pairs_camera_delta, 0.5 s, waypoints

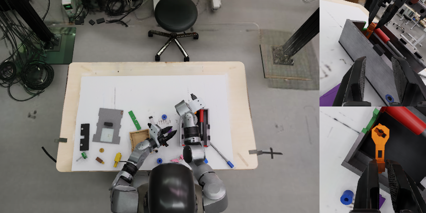R 140 37 1069, 26 15 95, 51 82 -27, 10. L 61 107 1040, 80 -49 35, 59 47 -66, 29. Camera 1115, 1 -31 -95

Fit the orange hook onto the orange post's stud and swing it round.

R: position x=+4 y=-3 z=+1 rotation rx=+0.8 ry=+1.6 rz=-0.5 grip=-10 | L: position x=+1 y=-1 z=-1 rotation rx=+0.2 ry=+0.0 rz=+0.1 grip=-1
